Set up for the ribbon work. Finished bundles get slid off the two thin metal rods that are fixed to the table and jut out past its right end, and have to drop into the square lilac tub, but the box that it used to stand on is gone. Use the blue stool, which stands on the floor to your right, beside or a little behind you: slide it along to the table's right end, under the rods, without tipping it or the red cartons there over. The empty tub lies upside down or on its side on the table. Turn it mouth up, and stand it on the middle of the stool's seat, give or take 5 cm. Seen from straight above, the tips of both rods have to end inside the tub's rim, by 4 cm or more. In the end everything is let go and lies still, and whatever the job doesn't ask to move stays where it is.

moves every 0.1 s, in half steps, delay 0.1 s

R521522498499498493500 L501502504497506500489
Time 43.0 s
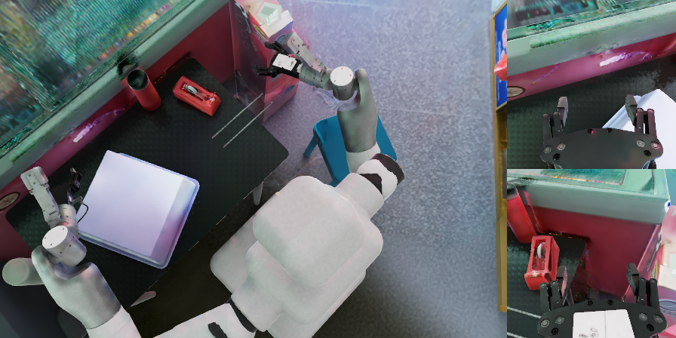C576 R504774405418529549550498586070e586798311 L369772314461557572588499547070e428763202

R544544498497496486500 L501506507496510499490
R558556501496496482500 L499504507497512500493
R538538501497498489500 L497502503497508500500e487464487
R538538501499498487500 L497504503496508501489e486460489
R547548498497496486500 L497504503496510501489
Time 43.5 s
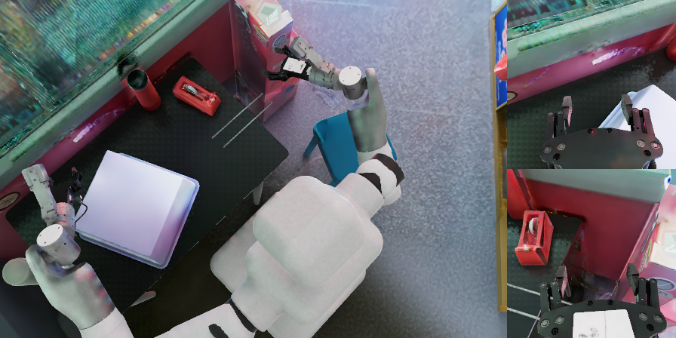C576 R513783404419538545547495588070e594795310 L370773316469559574592500539057e425757201

R558556501496496482500 L499506507494512500492
R538538501497498489500 L496502504497506500500
R538538501499498487500 L497500506497508500489
R547548498499496484500 L501504507497512500490e489474503
R558558501496498482500 L499504507494512500493e487470504
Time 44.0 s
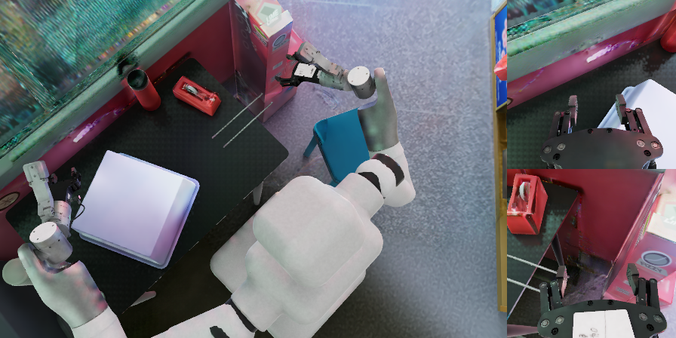C576 R524794404423549542543490590070e602791308 L370775318477562575596500530041e423752201

R540538500496498487500 L497504503496506501500
R538538498497498489500 L497502506497508500489
R547546498499496484500 L500504506496512499489
R558558498496496482500 L499504507497512500493
R540536500497498489500 L499500507499508501500
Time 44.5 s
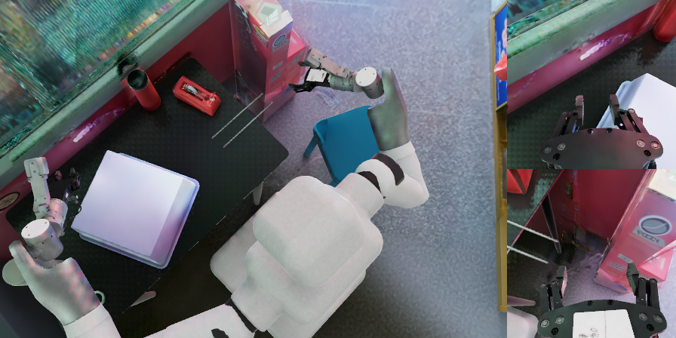C576 R534804404428558539539488591070e609788307 L371776319483565574598501521031e421749203

R540536497497498489500 L500504506497508500489
R548546494499496484500 L501504510496510499489
R558556495496496482500 L501504510496512499492
R538538496496498487500e528476500 L500500508497508500500
R538536496499498487500e528474500 L499502507497508500490
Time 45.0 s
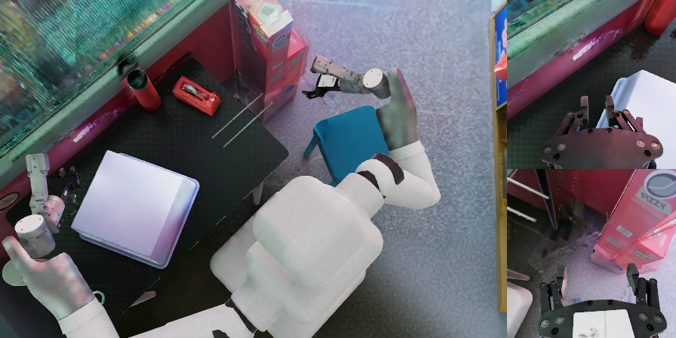C576 R545814403434567535535486592070e614783305 L371777320490567574599500513020e419747206

R548548491497496483500 L503504508497512500490
R557558488496496482500 L500506508497512500493
R535536493497496489500 L499502507497508500500
R537538491496496487500 L499504507497508500489
R547546490496496484500 L503504508497510500489
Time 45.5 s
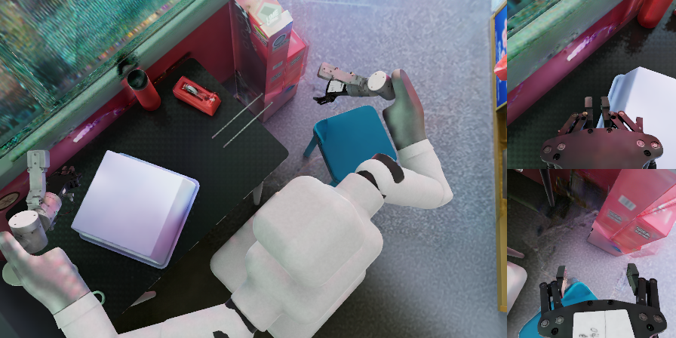C576 R555824401442575532530483594070e620778305 L372778322498569572600500503004e418745210

R555556487496496482500 L503506508497510500495
R535538490497498489500e518478501 L501502507497506500500
R537536489497496489500e520476503 L500508506
R548548486496494484500 L504512507500502500500
R558558484494496480500 L507518507
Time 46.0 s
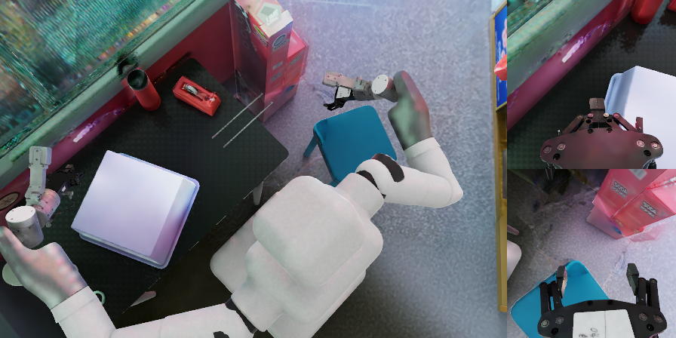C576 R565834399450582529525482595070e623774305 L373780323501570571600500498000e417744213

R537536489496498487500 L506514503
R534534489497496489500 L507514504
R545546486497496486500 L509516506
R555556481496496482500 L510520507
R535536487497496489500 L509512506
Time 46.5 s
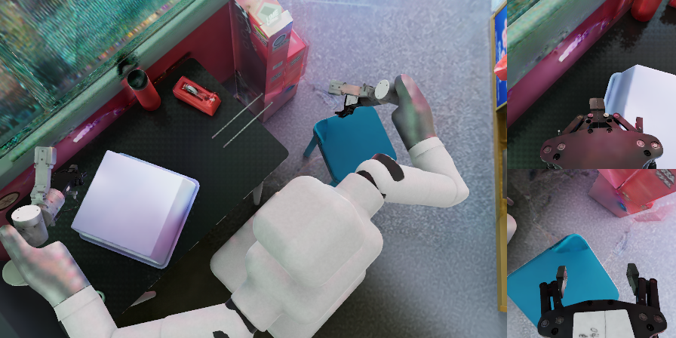C576 R577846396462589525519481596070e626771305 L374784324501571571600500498000e417745213

R535536487497496489500 L504504504
R547546487497496483500
R555554481496496482500
R535534487497496489500
R537536486496498487500
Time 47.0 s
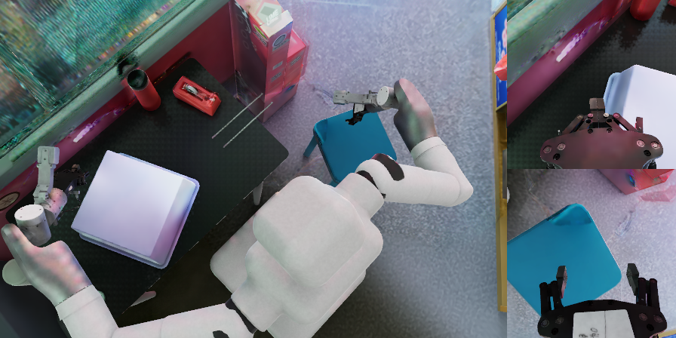C576 R586855393471593522514481597070e627769306 L375785325502571571600500498000e417746213

R547544484496496484500
R555554479496494482500
R535536484497496489500
R534534483497498489500
R545542483497496483500
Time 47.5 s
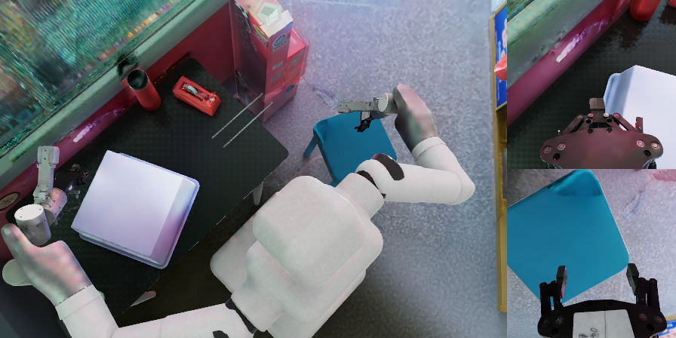C576 R597865390482596519509482598070e627768307 L375785325502570571600500498000e417746213

R555552476494494480500
R534534483496496487500
R532532484497496489500
R542540480499496484500
R552550473496496482500
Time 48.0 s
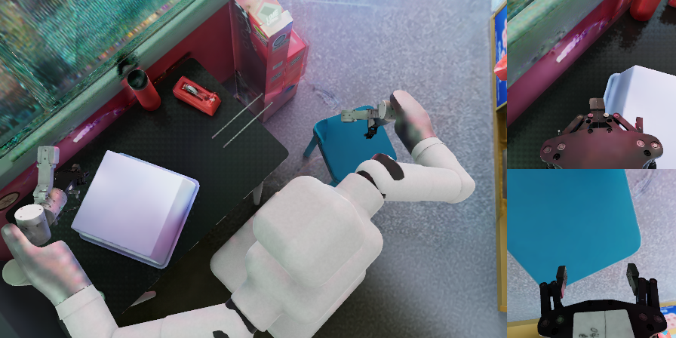C576 R608875385496599516502484599070e627768309 L375785325502570571600500498000e417746213

R532532481496498487500
R532532481497496486500
R542540480497494483500
R552550470494496480500
R532530481497498489500
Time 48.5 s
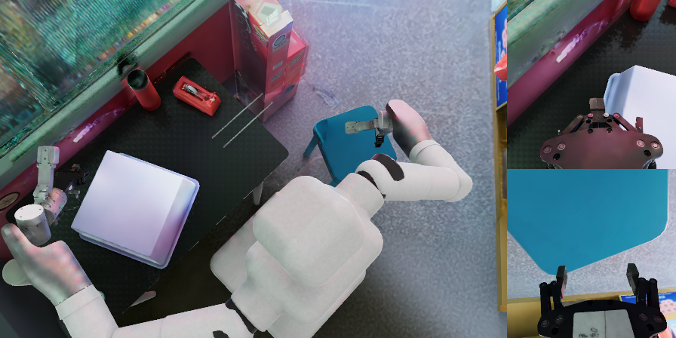C576 R618884380508599514497487599070e626770310 L374785325502570571600500498000e417746213

R531530480497496489500
R542540474497496483500
R547546467494496480500
R531532477496496487500
R525524483499498490500
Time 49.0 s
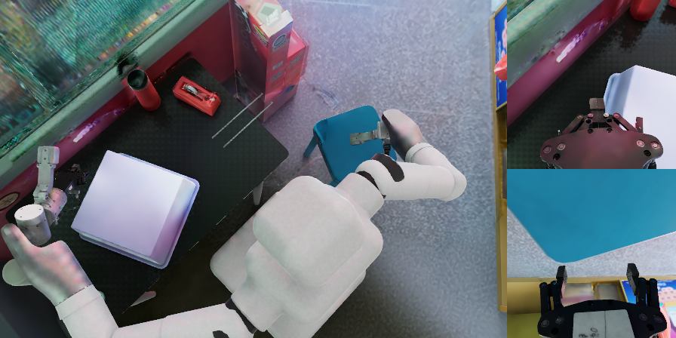C576 R628893374522597511491490599070e624773311 L374785325502570571600500498000e417746213

R525524483499498490500
R524524481499498490500
R518520487497498492500
R514516489497498494500
R511512491499498496500
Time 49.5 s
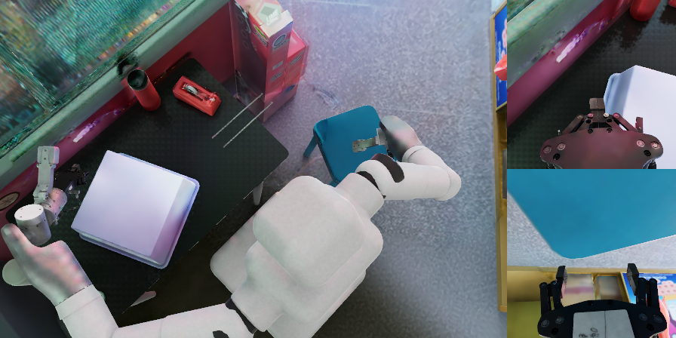C576 R633898371529595511489492599070e622775312 L374785325502570571600500498000e417746213

R511512491499500496500
R510510493499500496500
R508510494
R510510493500498494500
R507508493
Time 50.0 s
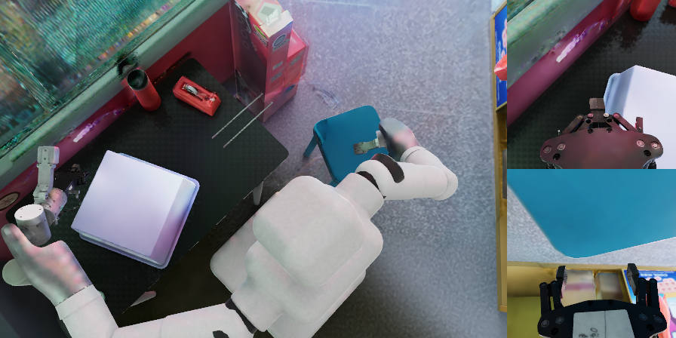C576 R636900370531594510488493599070e620776312 L374785325502570571600500498000e417746213

R501504496
hold
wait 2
R524510501503498497500 L507520504
R548518503506496494500 L513538510499502501500
R555524495504498493500 L521552513
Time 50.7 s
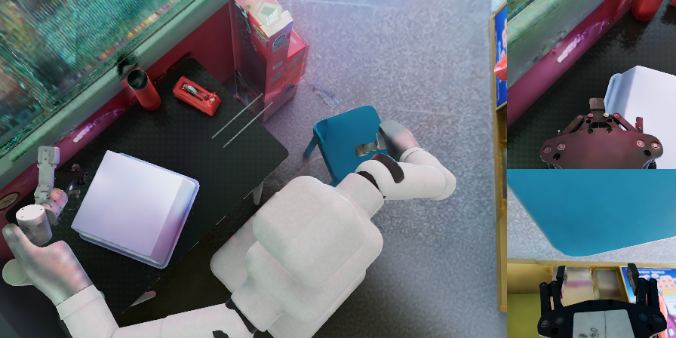C576 R639902370534593513486492599070e619778313 L375787325501570571600501498000e418747213

R548526497504498493500 L521552513
R524534498 L524540504
R506542497 L530524498
R494548500 L531510494
R497548500 L532504490
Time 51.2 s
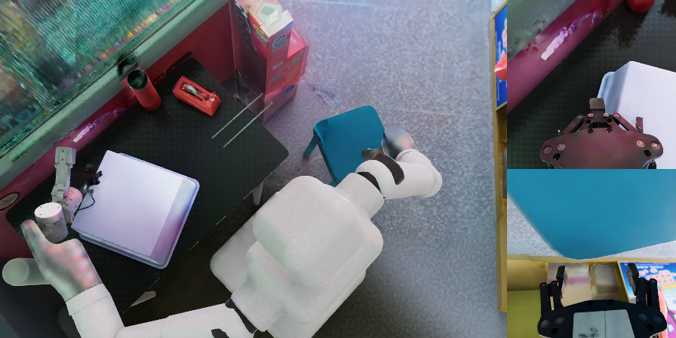C576 R647910369537592516484490598070e613783316 L380796327502571571600501497000e419751212

R484528499497502503500 L541500496
R473510496496502504500 L547500501
R469502506496502504500 L562502505
R472500509 L569502504
R459500519500500506500 L579502502
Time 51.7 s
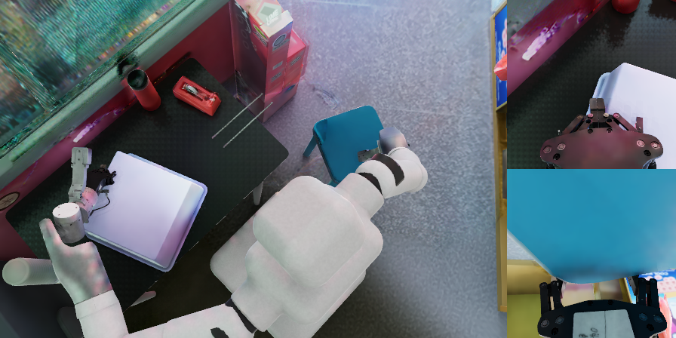C576 R643915369536592512486493599070e606787320 L393796328501571571600501497000e421753208

R446502523500500508500 L579502500
R462502516499500507500 L551502500
R455500520499502507500 L548502497
R448500521497502506500 L552500495
R448500524499500507500 L554502497
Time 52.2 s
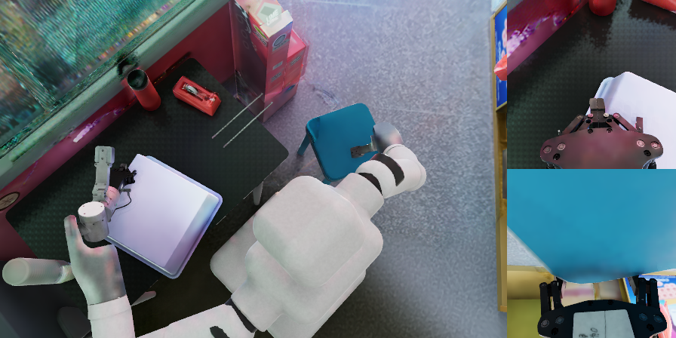C576 R635915372533594510487494599070e605787321 L406796328501571571600501498000e423755205

R452502520500500506500 L541504496
R460502512499500504500 L533502496
R460502512499500504500 L533502496e499490493
R463500511500500506500 L527502496e496488493
R472500509 L518500496
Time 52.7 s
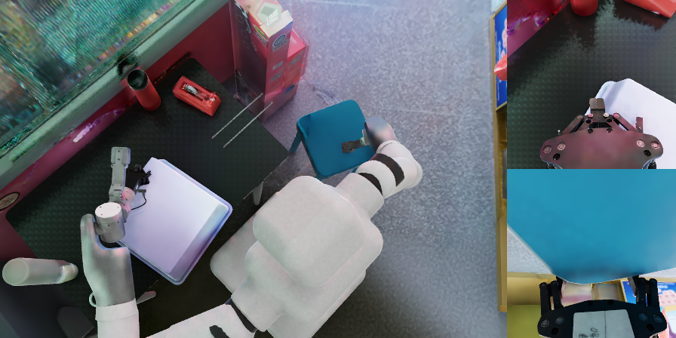C576 R627915375530595508488495599070e603788323 L415796327502571571600500497000e424756203

R476502507 L514498497
R480502506497500503500 L514500497
R477502506 L516502496
R480500506 L516502496
R482500504 L516502496
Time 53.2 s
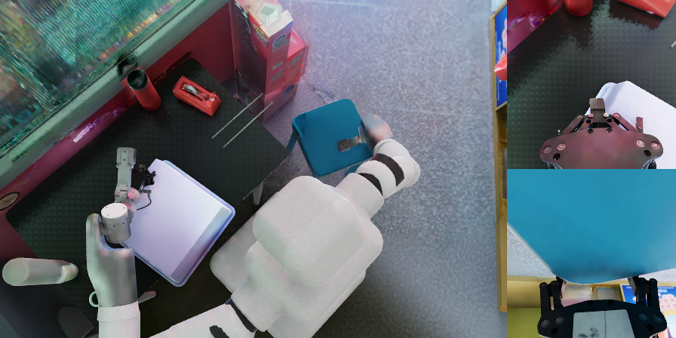C576 R622915376529596507488496599070e602788323 L418796327502570571600501497000e424756202

R483500506 L511502497e496486496
R487502504 L507502496e494484497
R490502501
R492502500
R494500500
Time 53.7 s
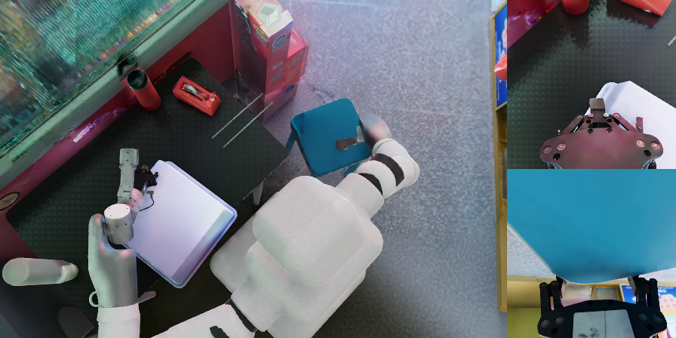C576 R621915377528596507488496599070e601788324 L419796326502571571600501497000e424754201

R494500500
R494502500
hold
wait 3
R490500501497502503500 L497470503
R482500504496502504500 L494440503
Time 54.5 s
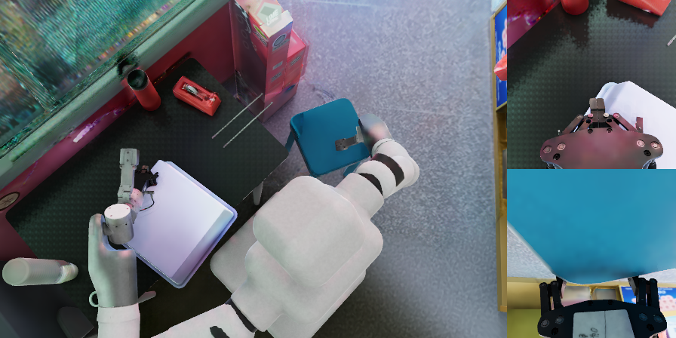C576 R620915377528596507488496599070e601788324 L420795326502571570600500497000e423754201

R484498507 L492446506
R480498509499502501500 L494446494507504504500
R473498510 L498440482510508504500e498456465
R469500511 L493434482513508507500e500452460
R456500513500500503500 L497450469518512510514
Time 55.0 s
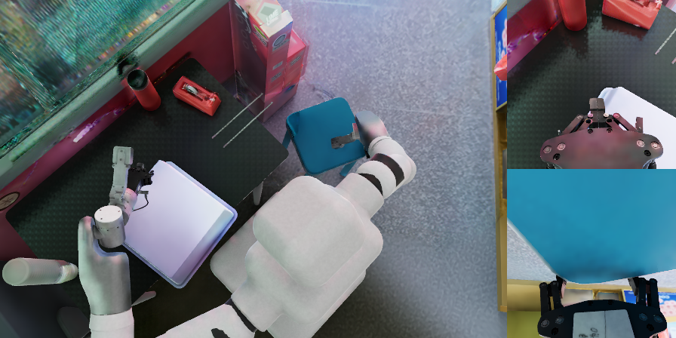C576 R614915378526596504490498599071e598789326 L419779324504567574600503492000e424746196

R444500514499502504500 L507460459526516514507
R428498519 L508476446524518515509
R425498519 L514486443524520515500
R424500517500500503500 L515496442524518515510
R424500515 L518504442521518515508
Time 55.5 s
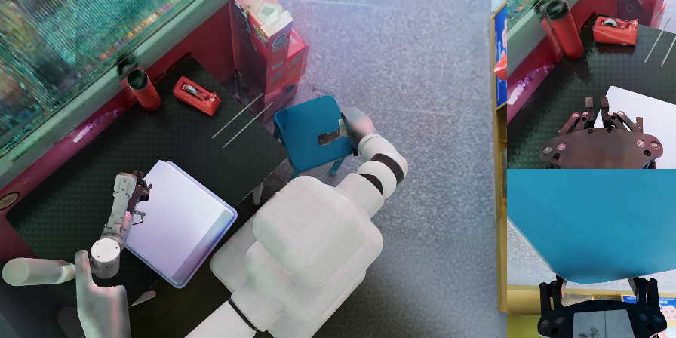C576 R599915381524597503491499600071e593791327 L422770314511546588595520478011e431731179

R424498512 L522508440521520515512
R425498507501502501500 L525508440523520517509
R425498507 L531514438520518517512
R427498509501502504500 L534514438520518517509
R436500505 L539514438520518517512
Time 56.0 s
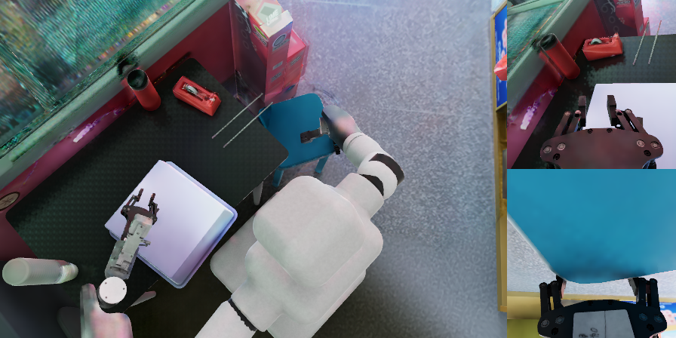C576 R582915382523597503493499600071e585793329 L431769300522527594585541468029e440716171

R446500503 L542516438518518515509
R467500502500500503500 L528514457510512510505
R477498500 L527514459509510511500
R482498502 L539512452514512517500
R479500502 L538516453511510514500
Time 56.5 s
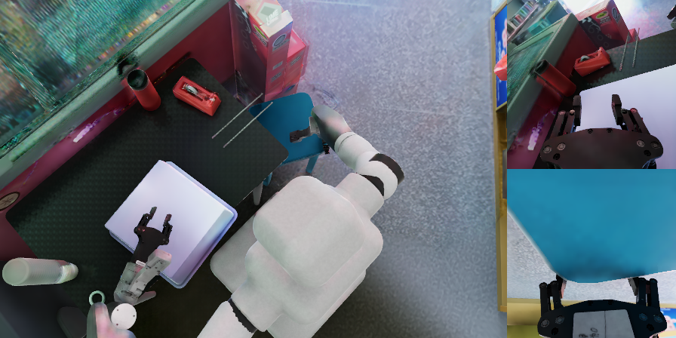C576 R573915382521598503493499600071e581794329 L439771289530519593575556464037e444710170

R487500501 L541516456510510513500
L545516455511512517500
R504498501 L546518453513512515500
R504498501 L545522455511508517500
R504498501 L546528456510508518500
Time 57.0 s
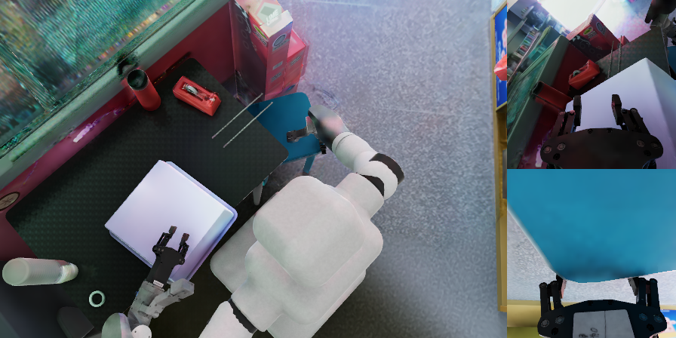C576 R571915383521598503493499600071e580794329 L451776277538514591561570464037e447709168

L548528457510508518500
L542534460511504520500
L541542462513502521500
L537542466513504518500
L531550472511502520500
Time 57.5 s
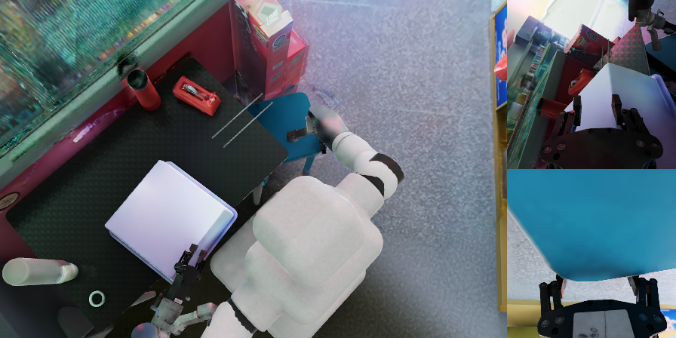C576 R571915383521598503493498600071e580794329 L462784266541511591545584469037e450711166

L525560474513500524500
L523556477510500518500
L515562482511500517500e455542526
L511570486514498520500e446554534
L514570486511498517500
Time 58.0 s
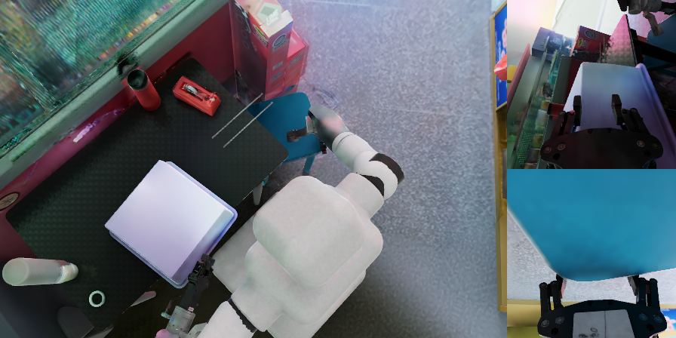C576 R571915383521598503493498600071e580794329 L467798261538508592527594481037e442720169

L511570489510498518500
L507574490511498520500
L506572491511500517500
L506546494506502508500
L504538496504500507500
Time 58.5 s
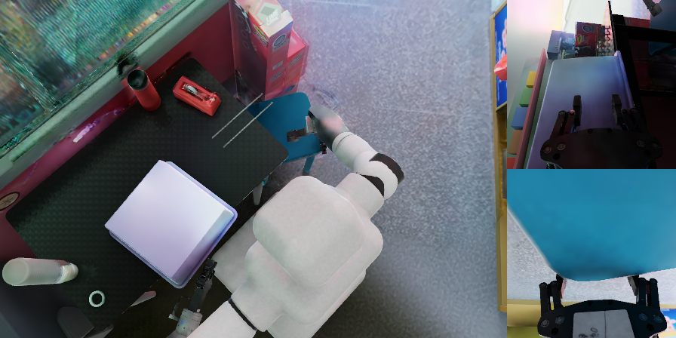C576 R571915383521598503493498600071e580794329 L468814260535504594512599492037e432735178

L500536497507498510500
L501538496504500510500
L500532497504500507500
L500526497503500506500
L503522497503500506500
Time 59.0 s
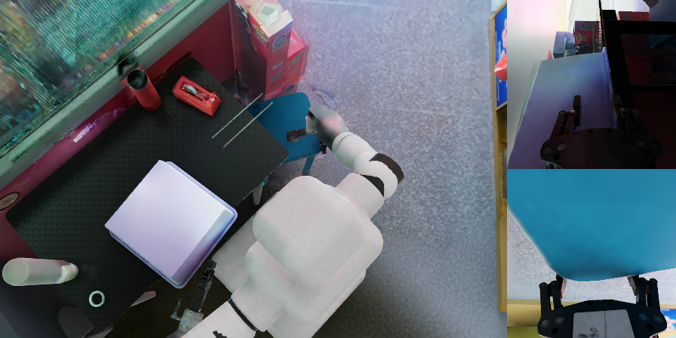C576 R571915383521598503493498600071e580794329 L467822259534501594505600497037e430743183

L501518499
L501516499503500503500e507518499
L500514500501500504500e508516497
L500516497501500504500
L501512499
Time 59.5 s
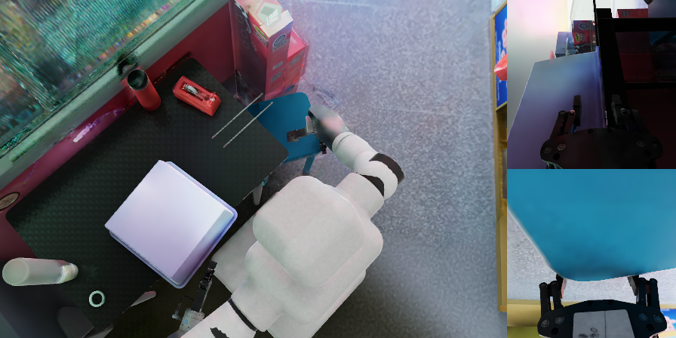C576 R571915383521598503493498600071e580794329 L467825259533501594501600499037e431747184

L500506500
hold
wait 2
L492502511
L486504523501502501500
L487502518
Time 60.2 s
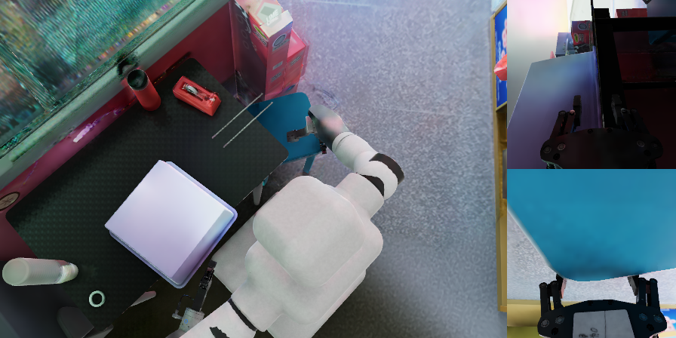C576 R571915383521598503493498600071e580794329 L466827261534501594500600499037e430749185

L487502516
L487502516
L487502518501500501500
L492500511
L493500507
